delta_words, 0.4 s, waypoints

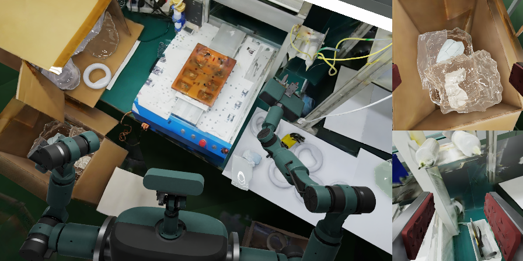R 346 922 455, 47 33 82, 81 22 -55, 38. L -623 1169 265, -50 76 41, 63 -1 78, 86. Camera 1275, 0 96 28, 100 0 0

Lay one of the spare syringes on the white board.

R left 5 up 14 away 2 tipnear 3 ccw 8 tipright 13 open 1 L tipaway 0 close 1
